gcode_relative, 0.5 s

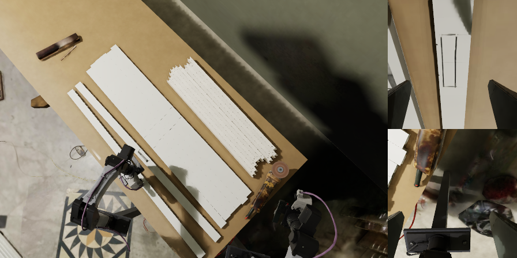R 272 -430 304, 43 -1 -90, -3 -100 0, 87. L 298 338 78, -11 -18 -98, -82 58 -2, 78. Camera 287 -26 1456, 22 6 -97, 25 -97 -1

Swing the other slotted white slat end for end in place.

T2 G91 G1 X-2.8 Y-0.1 Z-48.3 A0.2 B0.1 C-0.2 S78.1
